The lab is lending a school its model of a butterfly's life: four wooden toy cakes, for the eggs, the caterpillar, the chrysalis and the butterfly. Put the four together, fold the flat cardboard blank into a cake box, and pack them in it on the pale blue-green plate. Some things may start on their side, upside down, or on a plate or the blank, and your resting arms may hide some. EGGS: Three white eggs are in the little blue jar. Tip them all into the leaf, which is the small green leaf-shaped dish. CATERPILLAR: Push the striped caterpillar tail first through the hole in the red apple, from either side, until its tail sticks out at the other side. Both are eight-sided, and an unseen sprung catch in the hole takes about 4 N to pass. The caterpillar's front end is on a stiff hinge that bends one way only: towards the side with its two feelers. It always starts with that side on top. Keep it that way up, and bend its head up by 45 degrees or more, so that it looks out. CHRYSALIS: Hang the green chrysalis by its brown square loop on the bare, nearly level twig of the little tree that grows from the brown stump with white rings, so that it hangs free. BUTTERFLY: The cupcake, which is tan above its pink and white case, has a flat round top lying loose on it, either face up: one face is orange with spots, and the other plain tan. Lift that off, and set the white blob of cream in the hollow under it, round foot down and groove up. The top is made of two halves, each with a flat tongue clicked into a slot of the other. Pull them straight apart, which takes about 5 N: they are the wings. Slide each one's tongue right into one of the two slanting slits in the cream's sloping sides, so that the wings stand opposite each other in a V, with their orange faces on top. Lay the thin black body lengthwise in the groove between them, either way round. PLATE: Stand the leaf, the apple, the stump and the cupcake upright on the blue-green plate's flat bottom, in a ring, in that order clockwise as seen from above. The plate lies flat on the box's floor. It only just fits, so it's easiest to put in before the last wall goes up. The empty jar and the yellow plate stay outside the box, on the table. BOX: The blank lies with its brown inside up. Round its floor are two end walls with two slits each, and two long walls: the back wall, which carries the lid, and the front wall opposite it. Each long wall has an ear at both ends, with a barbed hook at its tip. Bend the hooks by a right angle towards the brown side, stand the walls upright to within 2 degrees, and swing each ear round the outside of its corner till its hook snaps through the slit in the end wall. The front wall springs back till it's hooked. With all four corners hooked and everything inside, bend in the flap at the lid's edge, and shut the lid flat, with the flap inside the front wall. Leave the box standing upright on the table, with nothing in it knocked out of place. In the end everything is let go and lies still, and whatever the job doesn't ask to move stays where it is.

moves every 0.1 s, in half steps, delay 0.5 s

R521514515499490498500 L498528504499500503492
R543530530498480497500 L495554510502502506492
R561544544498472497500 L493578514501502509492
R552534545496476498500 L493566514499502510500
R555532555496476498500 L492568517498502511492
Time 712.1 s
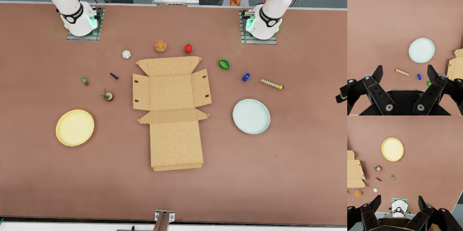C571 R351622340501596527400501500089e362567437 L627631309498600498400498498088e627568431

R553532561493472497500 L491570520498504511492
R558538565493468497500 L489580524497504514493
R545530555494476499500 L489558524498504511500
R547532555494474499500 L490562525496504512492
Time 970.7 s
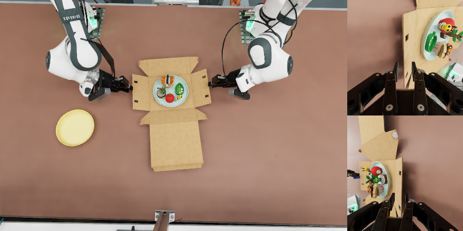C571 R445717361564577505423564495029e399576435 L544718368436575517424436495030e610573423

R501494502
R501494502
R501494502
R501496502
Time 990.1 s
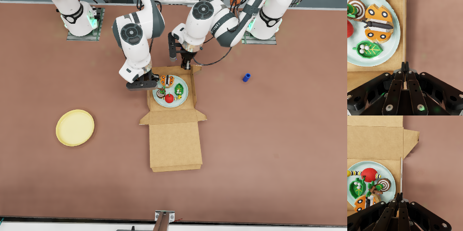C571 R466713362500600499400500494009e420585454 L510712390486599505493494600003e598573434

R514486484 L498506501
R509490487 L498506501
R505496492 L498506501
L498506501
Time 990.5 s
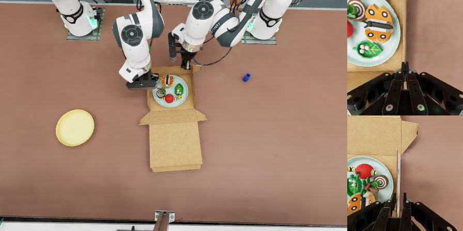C571 R465714364499600501400499493021e420585454 L510712390486599505493494600003e598573434

L498506501
R500474500 L498506501
R501446502 L498506501
R499434513498512501506 L498506501
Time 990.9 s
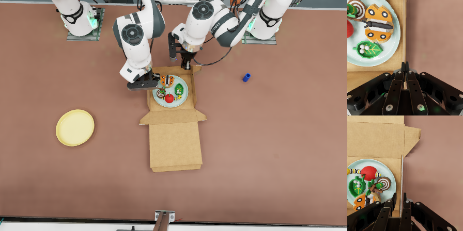C571 R467713363500600500400500493021e420585454 L510712390486599505493494600003e598573434

R495428529498524501506 L498506501
R495450551498540501516 L498506501
R493474566501548502510 L498506501
R487496575501552502518 L499506503
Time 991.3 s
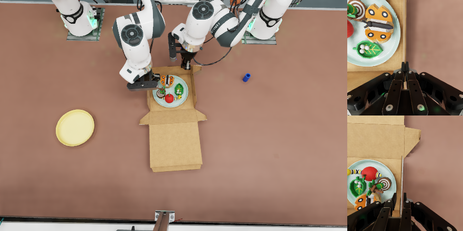C571 R467710362500600501400500493021e419584454 L510712390486599505493494600003e598573434

R481506574499554503510 L499506503
R481508570498556501518 L499506503
R486506566497556499510 L499506503
R489502550499540498509 L499506503
